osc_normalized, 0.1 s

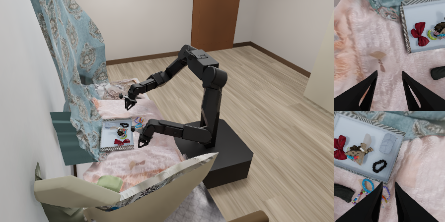R 612 -214 133, 46 8 -89, 17 -99 0, 26. L 614 222 136, 44 -17 -88, -35 -94 0, 55. Base. Camera 842 1426 1220, -26 -78 -56, -95 32 0

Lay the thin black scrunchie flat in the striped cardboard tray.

done
